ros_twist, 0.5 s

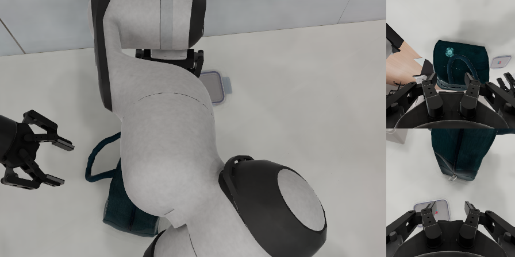R 547 20 125, -25 8 -97, 13 99 5, 59. L 370 235 197, -23 -67 -70, 96 -27 -6, 59. Camera 99 20 1017, 35 -4 -93, -11 -99 0

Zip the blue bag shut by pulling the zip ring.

right_twist: {linear: {x: 0.001, y: 0.000, z: 0.000}, angular: {x: 0.00, y: 0.00, z: 0.00}}
right_gripper: {position: 0.059}
left_twist: {linear: {x: 0.001, y: 0.000, z: -0.001}, angular: {x: 0.00, y: 0.00, z: 0.00}}
left_gripper: {position: 0.060}
